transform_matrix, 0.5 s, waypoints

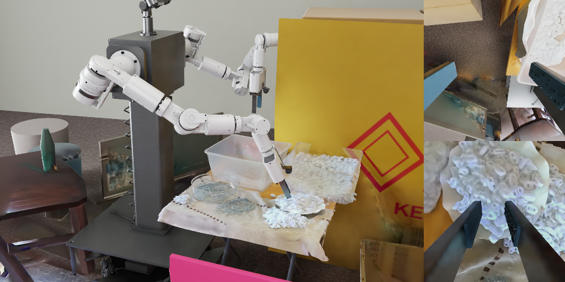R 598 -56 62, 41 14 -90, 29 -96 -2, 29. L 339 429 246, -1 0 -100, 3 -100 0, 94. Camera 906 -1739 890, -32 88 -34, 94 34 0
right matrix: 0.863 0.288 0.414 0.598 0.252 -0.957 0.141 -0.056 0.437 -0.018 -0.899 0.062; gripper: 0.029
left matrix: 1.000 0.028 -0.008 0.339 0.028 -1.000 -0.003 0.429 -0.008 0.003 -1.000 0.246; gripper: 0.094

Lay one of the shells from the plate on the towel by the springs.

right matrix: 0.871 0.288 0.398 0.594 0.252 -0.957 0.141 -0.058 0.422 -0.023 -0.907 0.044
left matrix: 1.000 0.027 -0.008 0.338 0.027 -1.000 -0.003 0.430 -0.008 0.003 -1.000 0.246
